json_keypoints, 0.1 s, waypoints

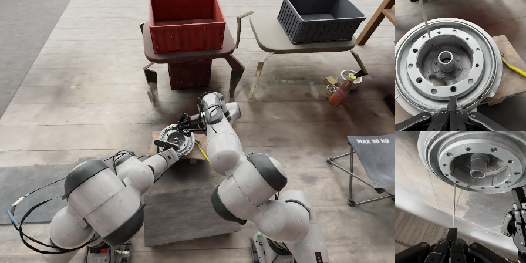R 488 96 252, 2 87 -49, -93 -16 -33, 2. L 401 106 137, 64 -21 -74, -30 -95 1, 0. Camera -137 -19 1177, 55 0 -84, 1 -100 1
{"right": {"points": [486.1, -8.8, 310.7, 498.9, 97.7, 255.7, 478.0, 94.0, 248.3]}, "left": {"points": [324.8, 130.5, 226.5, 398.1, 96.0, 137.4, 404.2, 115.1, 137.2]}}

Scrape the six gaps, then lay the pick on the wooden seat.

{"right": {"points": [487.8, -6.1, 311.5, 500.1, 100.1, 256.2, 481.4, 97.0, 249.6]}, "left": {"points": [323.9, 131.9, 223.2, 397.1, 98.7, 133.6, 403.1, 118.1, 133.6]}}
